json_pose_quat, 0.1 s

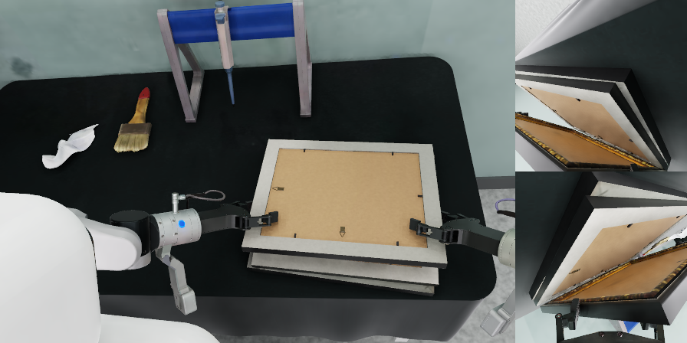R 360 -375 110, 52 67 -53, -44 74 51, 69. L 373 -68 103, 44 -73 -53, 51 69 -52, 69. Camera 11 -208 875, 50 17 -85, 9 -99 -14
{"right": {"position": [0.360, -0.375, 0.110], "rotation": [0.345, -0.118, 0.867, 0.340], "gripper": 0.069}, "left": {"position": [0.373, -0.068, 0.103], "rotation": [0.325, 0.161, 0.858, -0.362], "gripper": 0.069}}

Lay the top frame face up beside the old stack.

{"right": {"position": [0.358, -0.362, 0.115], "rotation": [0.327, -0.076, 0.844, 0.419]}, "left": {"position": [0.367, -0.074, 0.114], "rotation": [0.313, 0.109, 0.837, -0.435]}}
